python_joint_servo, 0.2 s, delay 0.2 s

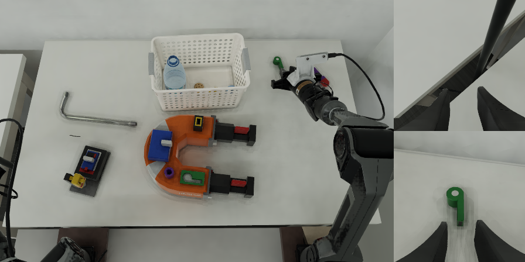R joints -3 123 -67 -32 -20 23, 539 -286 38, 82 12 -56, 15 -99 1, 24. L joints 49 49 -34 -2 38 0, 157 478 178, 43 52 -74, 77 -64 0, 25. Camera 2 5 856, 39 -1 -92, -1 -100 1
right.servo_j([-0.052, 2.149, -1.171, -0.555, -0.358, 0.405])
right.gripper.move(0.024)
left.servo_j([0.858, 0.861, -0.589, -0.042, 0.656, -0.002])
left.gripper.move(0.025)

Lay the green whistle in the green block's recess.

right.servo_j([-0.037, 2.248, -1.290, -0.554, -0.335, 0.416])
left.gripper.move(0.026)
